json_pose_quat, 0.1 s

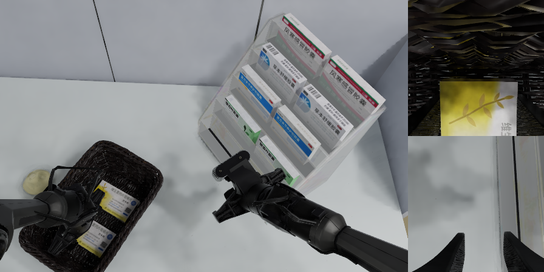R 284 -110 146, 47 19 -86, 56 -82 13, 35. L 233 255 24, 10 23 -97, 87 -50 -3, 61. Camera -20 -7 897, 50 -3 -86, 1 -100 4
{"right": {"position": [0.284, -0.110, 0.146], "rotation": [0.016, -0.917, -0.298, -0.263], "gripper": 0.035}, "left": {"position": [0.233, 0.255, 0.024], "rotation": [0.077, -0.860, -0.494, -0.103], "gripper": 0.061}}

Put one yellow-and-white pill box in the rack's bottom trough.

{"right": {"rotation": [0.015, -0.917, -0.298, -0.263], "gripper": 0.036}, "left": {"position": [0.231, 0.254, 0.051], "rotation": [0.077, -0.859, -0.495, -0.103], "gripper": 0.057}}
